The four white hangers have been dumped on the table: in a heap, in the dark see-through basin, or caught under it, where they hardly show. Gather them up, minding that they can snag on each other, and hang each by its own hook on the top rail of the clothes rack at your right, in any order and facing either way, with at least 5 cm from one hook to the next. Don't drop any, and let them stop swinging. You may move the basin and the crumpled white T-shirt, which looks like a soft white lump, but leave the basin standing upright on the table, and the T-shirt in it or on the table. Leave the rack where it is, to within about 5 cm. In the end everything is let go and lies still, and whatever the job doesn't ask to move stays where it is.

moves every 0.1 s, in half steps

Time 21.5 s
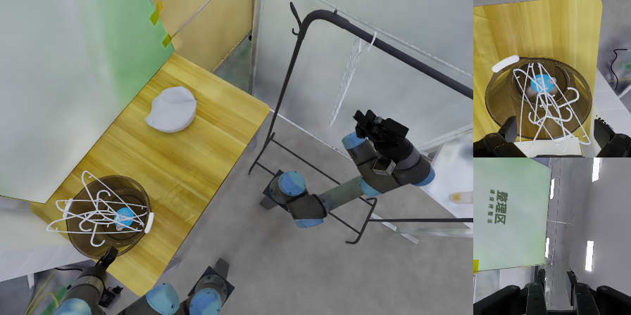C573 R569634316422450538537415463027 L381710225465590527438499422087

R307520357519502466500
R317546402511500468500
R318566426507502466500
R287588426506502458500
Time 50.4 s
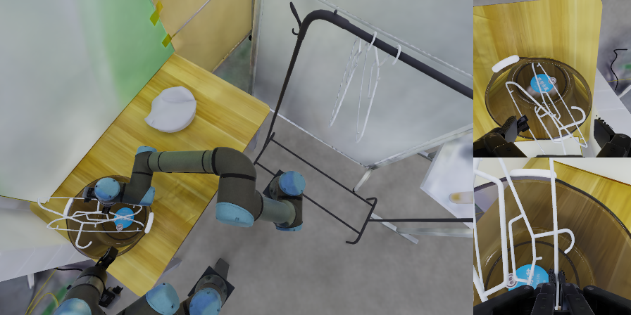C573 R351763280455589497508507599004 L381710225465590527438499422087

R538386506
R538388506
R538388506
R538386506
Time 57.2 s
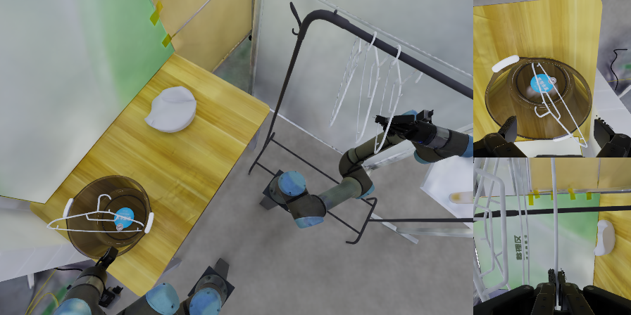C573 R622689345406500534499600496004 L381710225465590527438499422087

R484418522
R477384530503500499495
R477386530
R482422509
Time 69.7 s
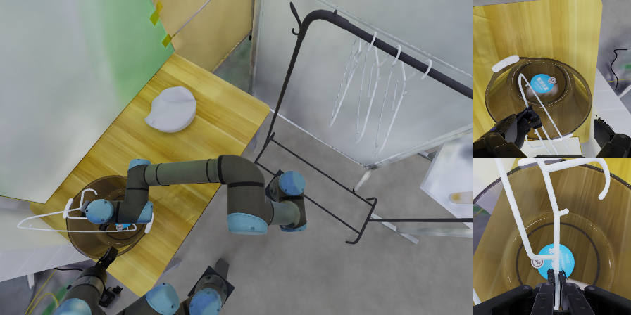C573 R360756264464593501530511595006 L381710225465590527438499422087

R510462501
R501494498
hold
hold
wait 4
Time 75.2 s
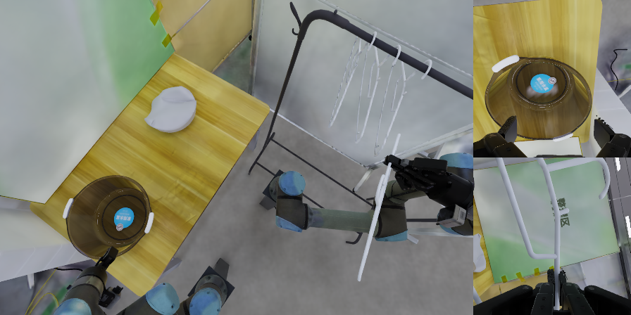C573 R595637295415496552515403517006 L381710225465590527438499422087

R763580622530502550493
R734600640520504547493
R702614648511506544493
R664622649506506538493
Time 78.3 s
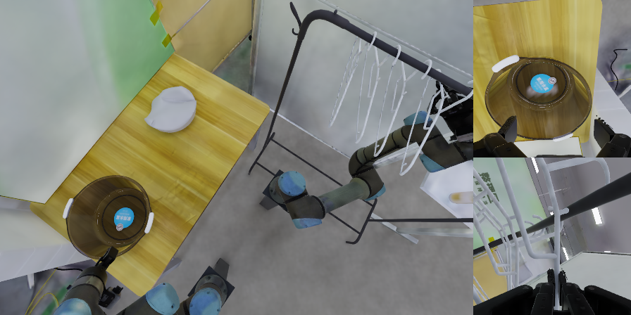C573 R645647355430453554558418504006 L381710225465590527438499422087

R508490521
R505502518
R503514516
R506522519
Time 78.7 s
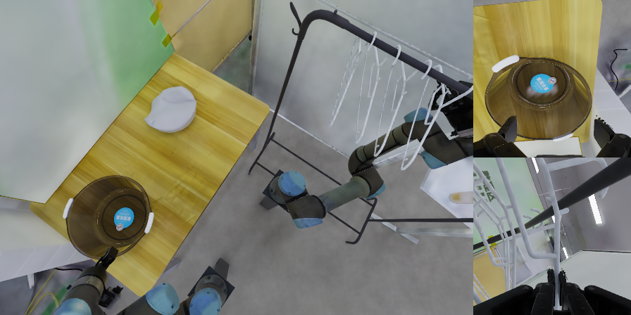C573 R647648359430453554558418504006 L381710225465590527438499422087

R505520516
R503522511
R502528507
R501528504
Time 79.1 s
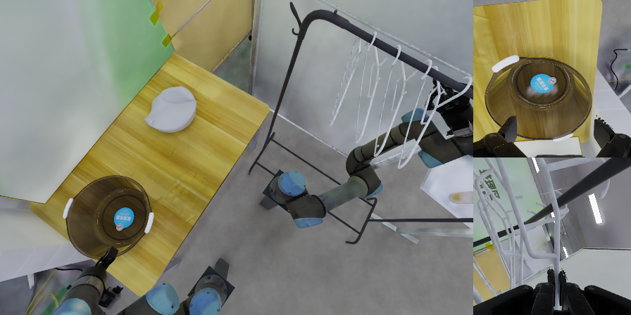C573 R648652361430453554558418504006 L381710225465590527438499422087

R499520502
R497512501
R498506499500500500521
R498502499500500500521
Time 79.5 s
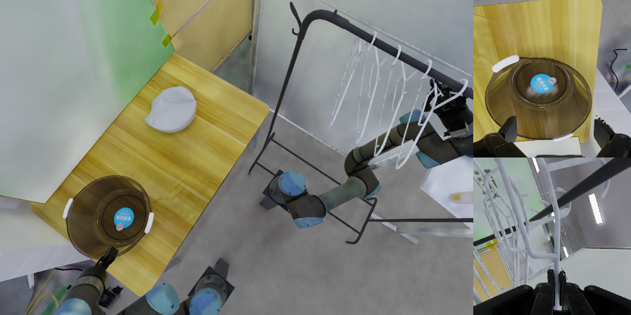C573 R648654361430453554558418504012 L381710225465590527438499422087

R498500499500500500521
R498502499500500500510
R506506494
R516512489
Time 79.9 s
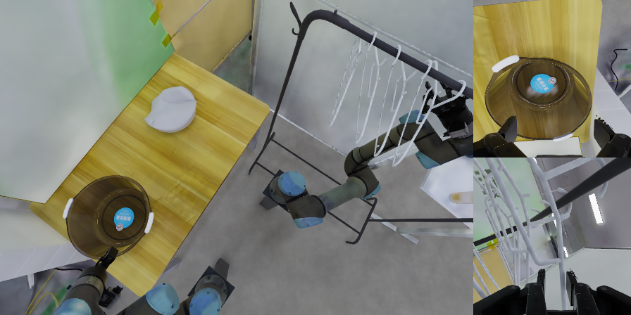C573 R649655360430454555558418504027 L381710225465590527438499422087

R523514482
R523516480
R523514480
R520512485
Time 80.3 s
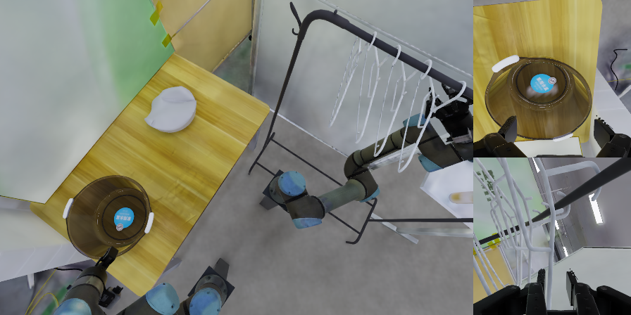C573 R653658357430454555558418504027 L381710225465590527438499422087

R517510487
R520512485
R523514482
R523514482
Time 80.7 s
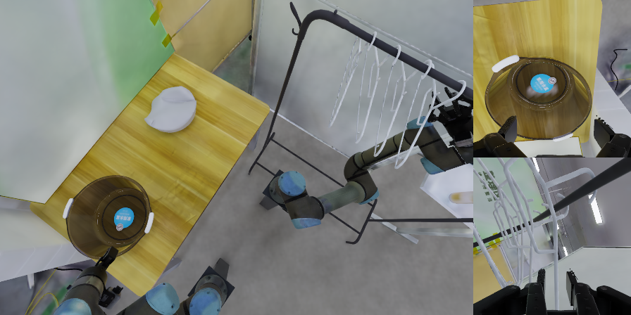C573 R657660354430454555558418504027 L381710225465590527438499422087

R514508490
R514508490500498500532
R512508489500498500532
R515510486500500500530
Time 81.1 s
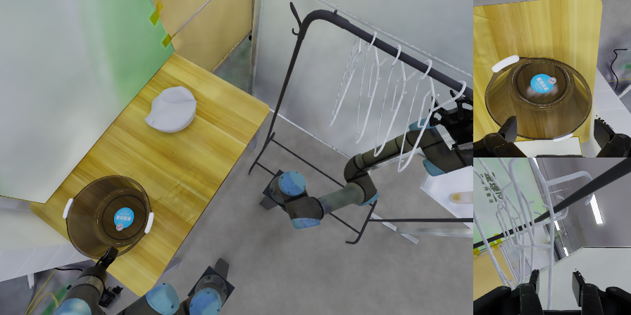C573 R659662352430454554557418504048 L381710225465590527438499422087

R514510488500500500518
R514508490
R511508491
R511506491
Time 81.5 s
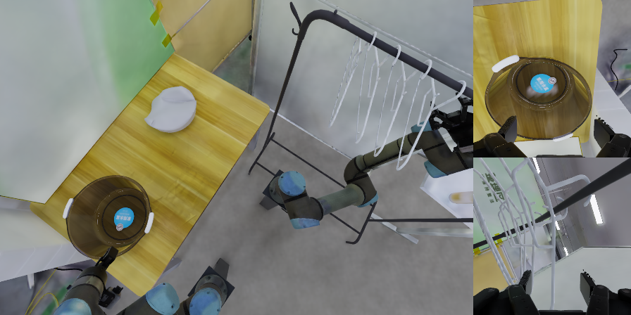C573 R661663351430454554557418504059 L381710225465590527438499422087

R511506493
R509504492
R506504494
R507504492
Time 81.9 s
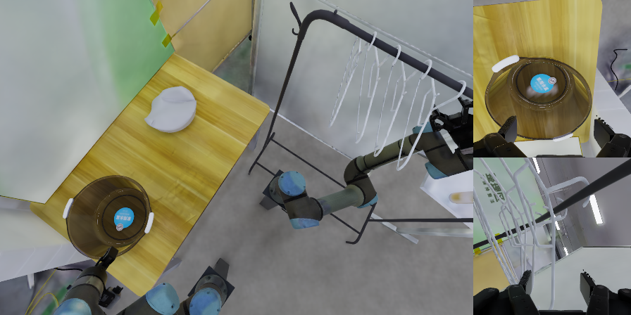C573 R663664350430454554557418504059 L381710225465590527438499422087

R508504494
R508504494
R506504496
R504504495
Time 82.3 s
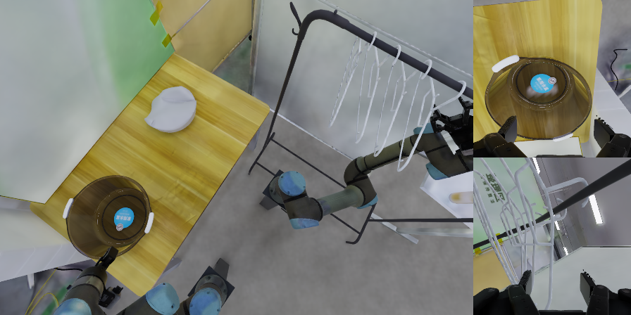C573 R664665349430454554557418504059 L381710225465590527438499422087

R503504497
R505502497
R506502496
R506502496
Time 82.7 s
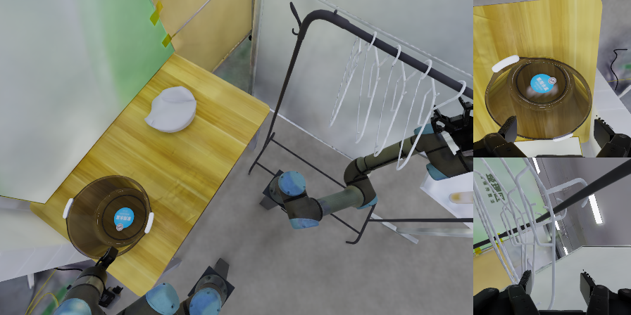C573 R665666348430454554557418504059 L381710225465590527438499422087

R504502495
R503502497
R504502495
R504502495
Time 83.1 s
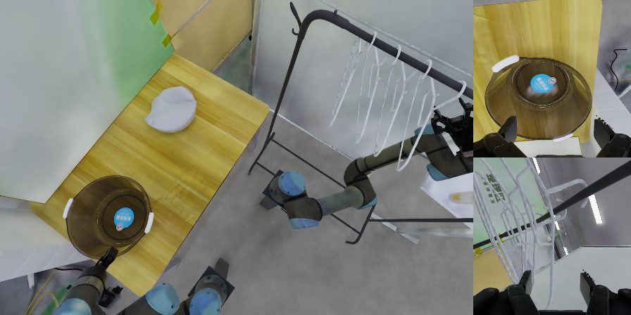C573 R665666348430454554557418504059 L381710225465590527438499422087

R506502496
R505502497
hold
hold
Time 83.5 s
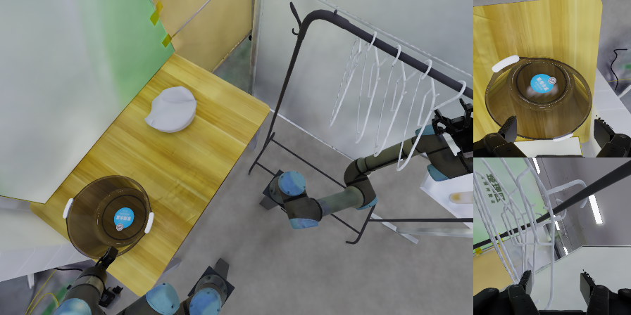C573 R666666347430454554557418504059 L381710225465590527438499422087

hold
hold
hold
hold
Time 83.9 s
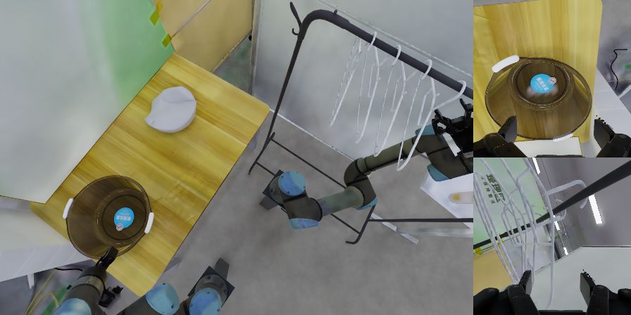C573 R666666347430454554557418504059 L381710225465590527438499422087

hold
hold
hold
hold
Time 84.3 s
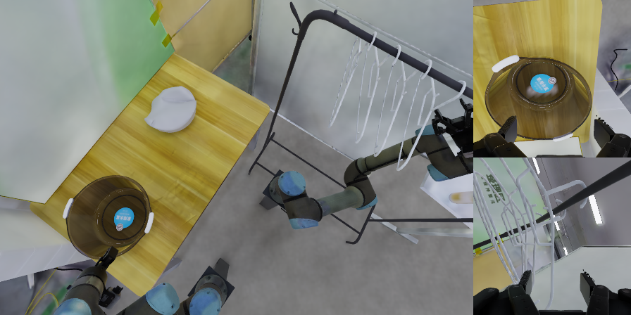C573 R666666347430454554557418504059 L381710225465590527438499422087

hold
hold
hold
hold
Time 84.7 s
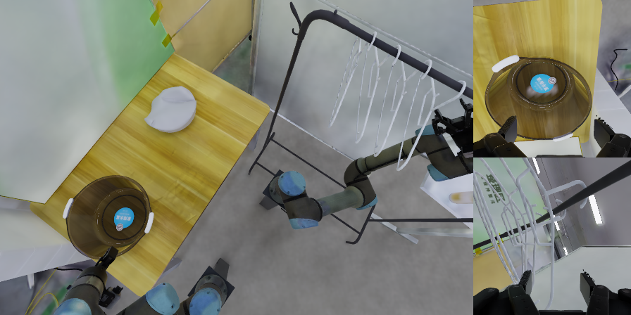C573 R666666347430454554557418504059 L381710225465590527438499422087

done
